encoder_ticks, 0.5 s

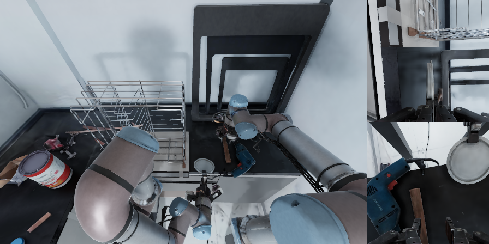R joints 95 -93 114 -110 -90 15, 430 -148 184, 0 0 -100, 17 99 0, 40. L joints -21 -84 151 -122 -24 -37, 272 -21 82, 94 -12 -33, 33 -4 94, 3. Camera -78 72 945, 65 3 -76, 3 -100 -2
3126,992,3342,794,1027,2222,40,1808,1097,3764,665,1780,1621,3

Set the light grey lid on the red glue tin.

3126,992,3342,794,1027,2222,40,1904,748,3694,781,1495,1895,0
